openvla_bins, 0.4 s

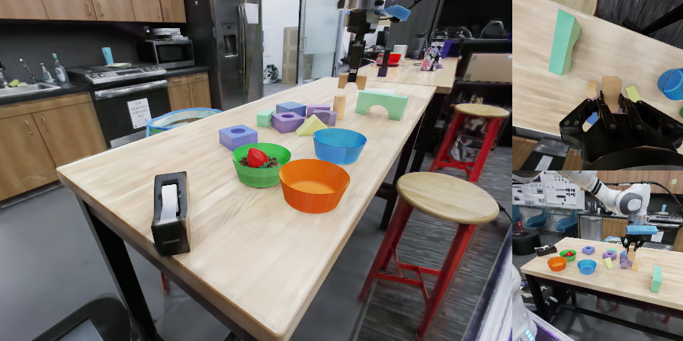R 284 -275 736, 0 87 50, -37 47 -81, 36. Camera 266, -1 -87 -49

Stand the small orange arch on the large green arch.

160 117 143 128 145 138 0
